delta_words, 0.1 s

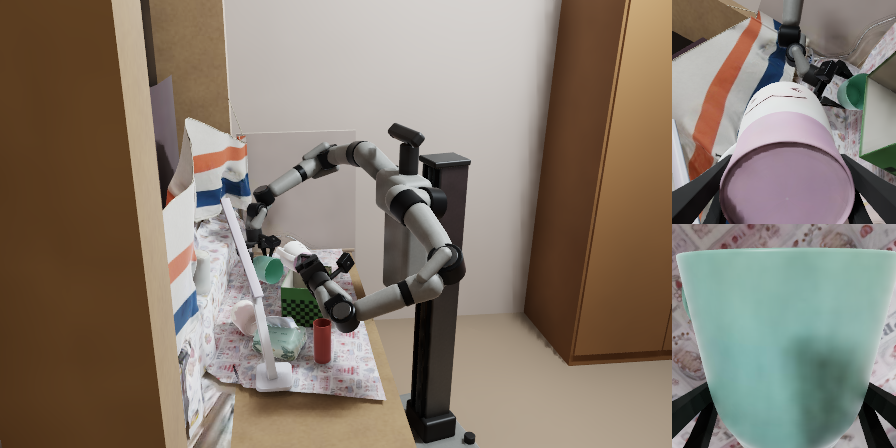R -271 848 1904, 12 98 -13, -63 -3 -78, 84. L -83 675 1513, -40 -10 91, 39 88 27, 65. Base. Camera 930, 0 34 94, 100 0 0

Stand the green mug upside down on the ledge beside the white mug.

R left 2 up 3 near 3 tipaway 1 cw 1 tipleft 1 close 41 L right 0 close 40 B500500500
